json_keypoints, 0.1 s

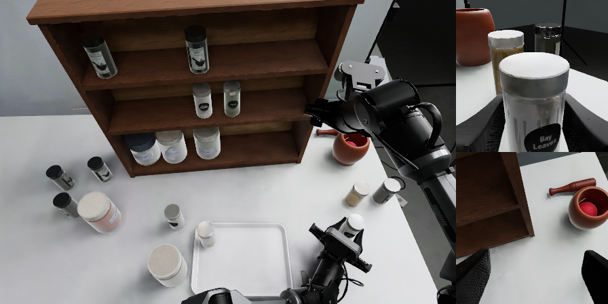R 397 -256 333, 61 -12 -79, -28 -96 -8, 74. L 249 -336 58, 70 -71 -9, -71 -70 0, 42. Camera 9 -3 778, 58 -2 -81, -6 -100 -2
{"right": {"points": [324.1, -241.8, 426.9, 410.4, -210.9, 336.4, 383.9, -300.6, 329.1]}, "left": {"points": [165.3, -250.4, 68.9, 227.1, -357.3, 58.2, 271.3, -313.8, 58.3]}}

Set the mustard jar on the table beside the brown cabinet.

{"right": {"points": [330.7, -264.4, 393.5, 408.5, -235.6, 294.7, 374.9, -323.7, 287.8]}, "left": {"points": [193.3, -236.3, 96.6, 263.2, -333.9, 86.7, 278.4, -321.0, 86.5]}}
